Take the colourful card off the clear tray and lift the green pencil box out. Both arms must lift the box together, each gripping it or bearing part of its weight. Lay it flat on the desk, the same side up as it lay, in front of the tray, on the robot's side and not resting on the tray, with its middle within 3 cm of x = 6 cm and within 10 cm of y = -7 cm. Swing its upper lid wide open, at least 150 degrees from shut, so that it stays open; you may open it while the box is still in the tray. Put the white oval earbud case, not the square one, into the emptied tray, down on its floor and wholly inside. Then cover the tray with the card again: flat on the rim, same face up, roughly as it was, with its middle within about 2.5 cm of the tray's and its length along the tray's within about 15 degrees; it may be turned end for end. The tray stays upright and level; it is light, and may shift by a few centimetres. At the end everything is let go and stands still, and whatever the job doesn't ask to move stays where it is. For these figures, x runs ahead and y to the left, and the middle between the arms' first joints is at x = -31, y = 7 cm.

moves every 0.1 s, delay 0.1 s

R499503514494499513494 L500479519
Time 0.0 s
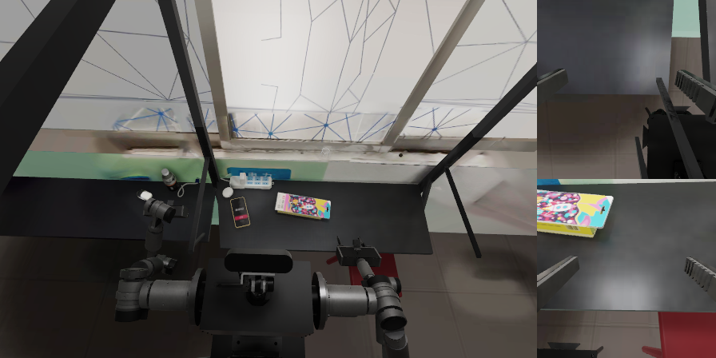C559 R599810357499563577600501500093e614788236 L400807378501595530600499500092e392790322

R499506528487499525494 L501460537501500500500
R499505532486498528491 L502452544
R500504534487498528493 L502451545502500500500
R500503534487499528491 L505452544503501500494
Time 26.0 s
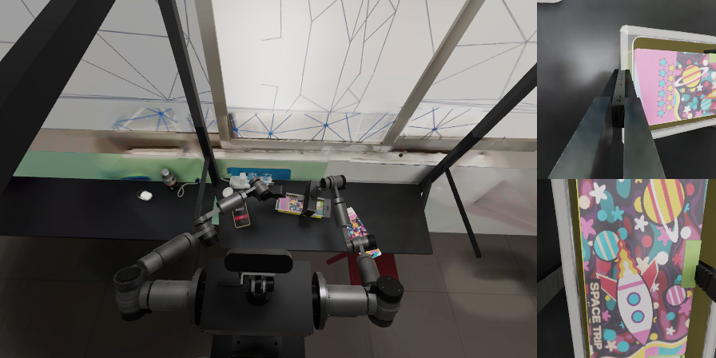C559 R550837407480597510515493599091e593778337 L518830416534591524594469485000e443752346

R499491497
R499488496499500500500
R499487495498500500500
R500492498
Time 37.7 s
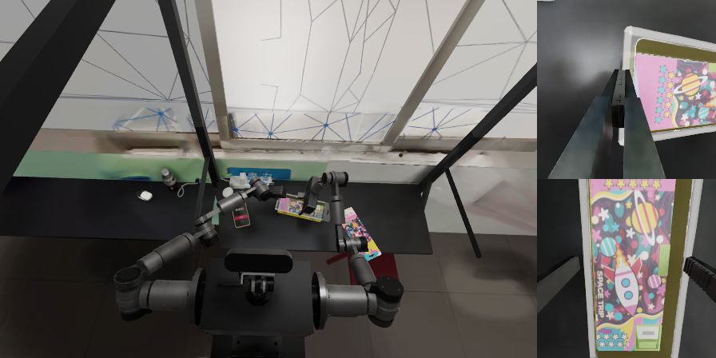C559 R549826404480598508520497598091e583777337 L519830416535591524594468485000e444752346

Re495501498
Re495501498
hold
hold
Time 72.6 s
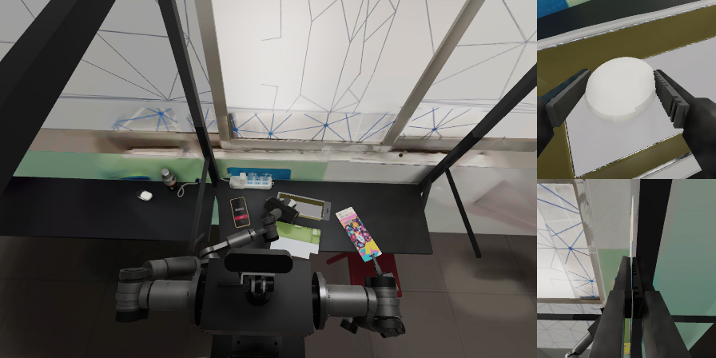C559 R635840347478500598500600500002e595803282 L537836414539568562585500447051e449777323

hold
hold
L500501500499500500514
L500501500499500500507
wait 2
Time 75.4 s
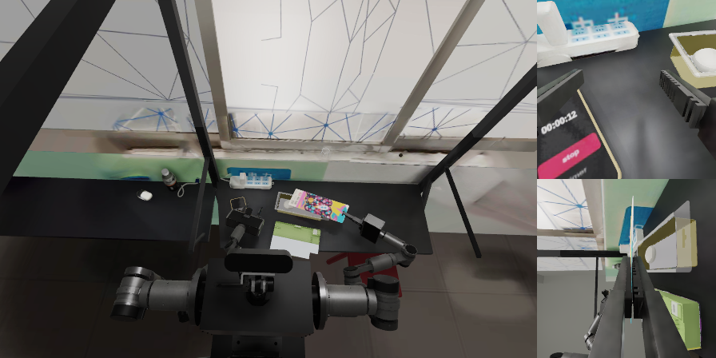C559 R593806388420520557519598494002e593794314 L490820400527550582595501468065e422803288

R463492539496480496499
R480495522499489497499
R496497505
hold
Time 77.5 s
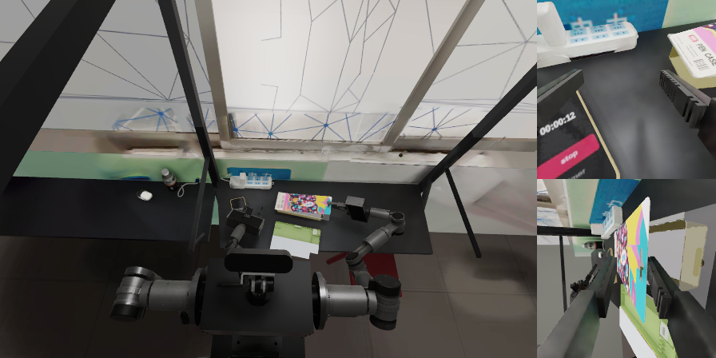C559 R580813401418543537543590492027e595788324 L491820400528550582595500468065e424803286

R501509500499501495500
R500509500498500493500
R501513500497500488500
R501512500498500488500
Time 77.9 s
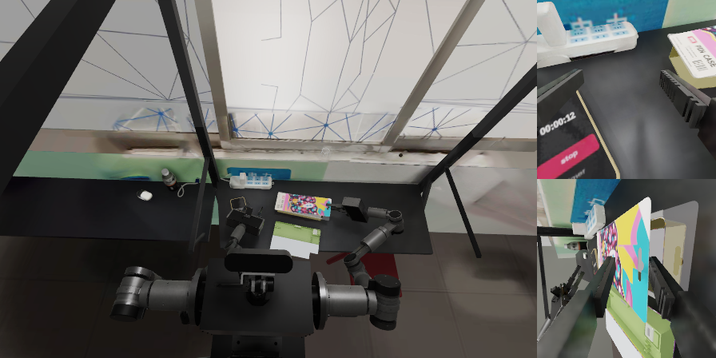C559 R581819401424554536554583489028e593789323 L491820400528550582595500468065e424803286

R500511499498500487500
R500512499497500484500
R501507500497500486500
R500503500498500490500
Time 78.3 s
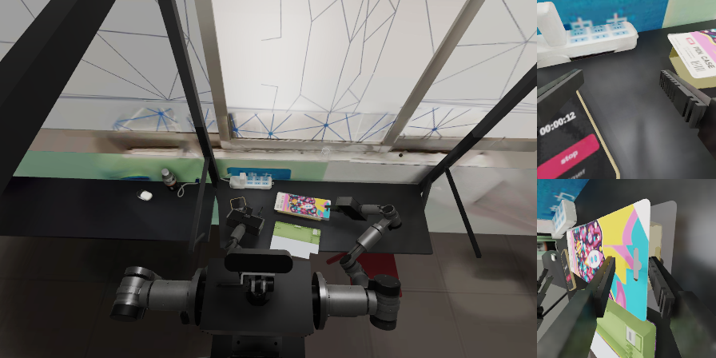C559 R581823400437570534570570485028e589790322 L491820400528550582595500468065e424803286

R503502499499500495500
R506501499
R510500499
R512500498
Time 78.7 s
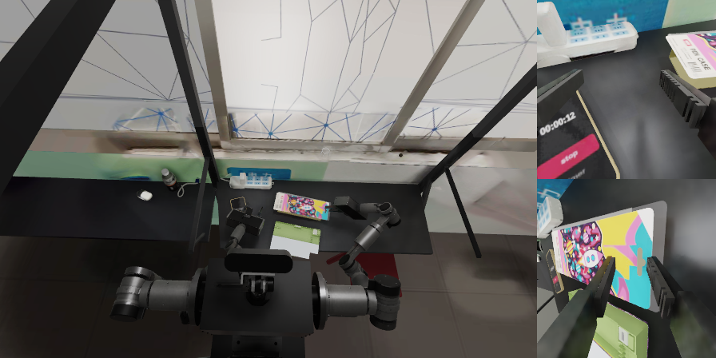C559 R583824400443575533575564484028e589790322 L491820400528550582595500468065e424803286

R513499498
R513498497
R510498498
R508494499
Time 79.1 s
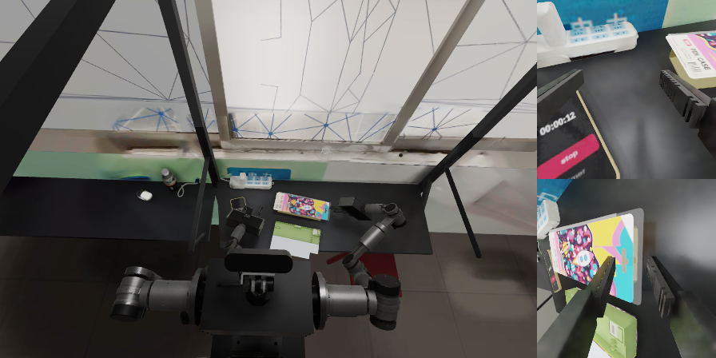C559 R588824399443575533575564484028e593789323 L491820400528550582595500468065e424803286

R507489499
R507488499
R508489499
R508489499
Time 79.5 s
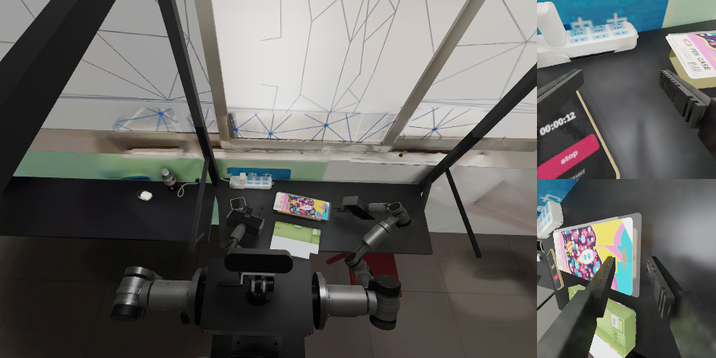C559 R591820398443575533575564485028e595788324 L491820400528550582595500468065e424803286

R506491499
R506491499500500500506
R507489499500500500506
R508488499
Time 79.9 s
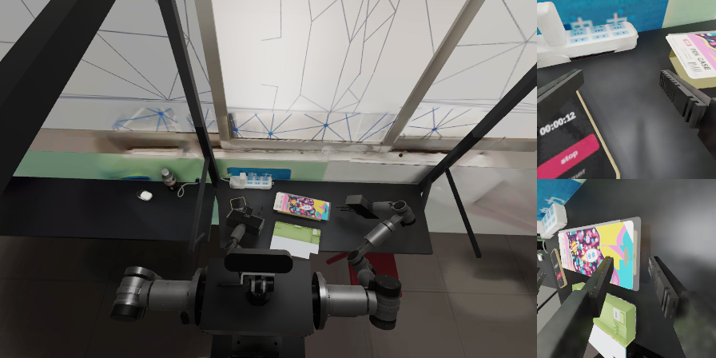C559 R594816398443575533575564485032e597787326 L491820400528550582595500468065e424803286

R507489499
R507489499
R506491499e509498501
R503496499e506500499
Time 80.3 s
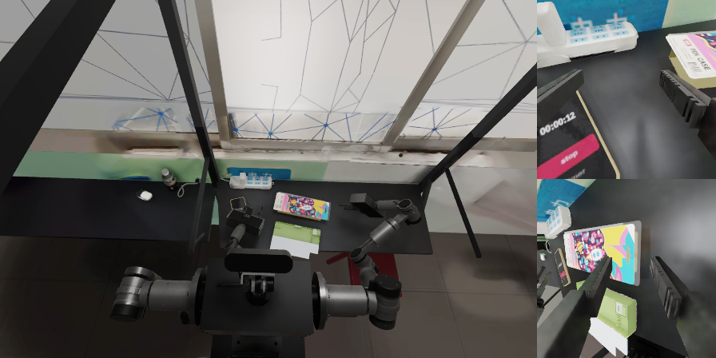C559 R597811398443575533575564485034e600785328 L491820400528550582595500468065e424803286

hold
hold
hold
hold
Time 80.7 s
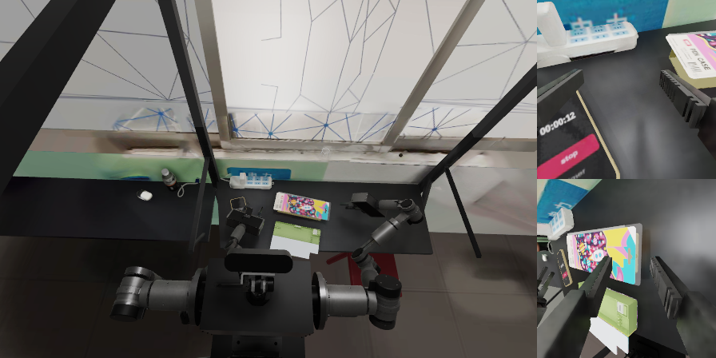C559 R598810398443575534575564485034e601785328 L491820400528550582595500468065e424803286

hold
hold
hold
hold
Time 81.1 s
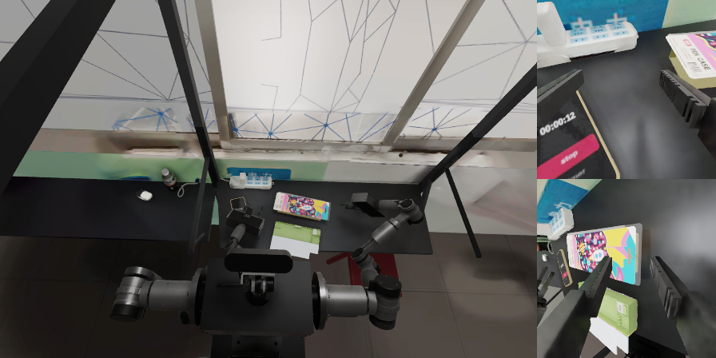C559 R598810398443575534575564485034e601785328 L491820400528550582595500468065e424803286

hold
hold
hold
hold
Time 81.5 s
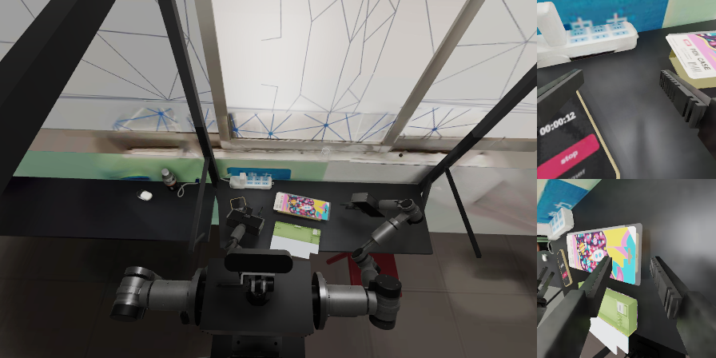C559 R598810398443575534575564485034e601785328 L491820400528550582595500468065e424803286

hold
hold
hold
hold
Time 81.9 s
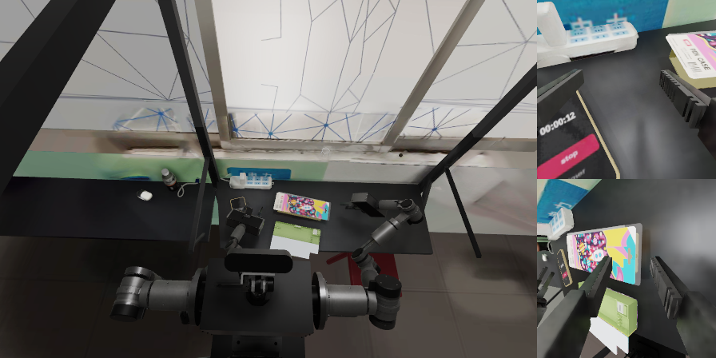C559 R598810398443575534575564485034e601785328 L491820400528550582595500468065e424803286

done
